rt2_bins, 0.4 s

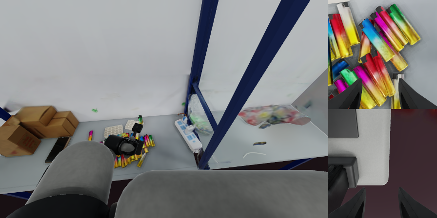R 67 -198 -167, -1 0 -100, 1 -100 0, 38. L 395 208 87, 45 -12 -89, -28 -96 -2, 41. Base. Camera 64 62 717, 70 1 -72, 0 -100 0

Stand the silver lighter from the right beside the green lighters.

0 128 128 128 128 128 128 148 88 119 105 142 176 120 128 128 128 128
